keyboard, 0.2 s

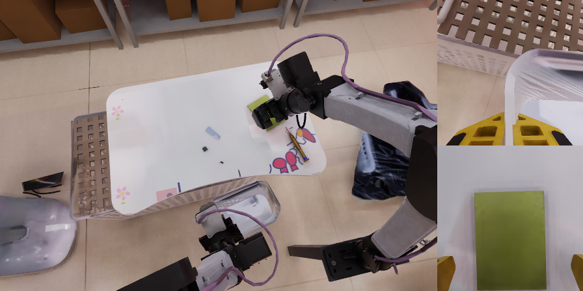R 158 666 370, -24 90 36, 84 0 55, 94. L -7 779 67, -17 76 63, 88 -17 45, 2. Camera 714, 0 93 36, 100 0 0

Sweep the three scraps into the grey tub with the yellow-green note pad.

L> a1 w4 q1 x2
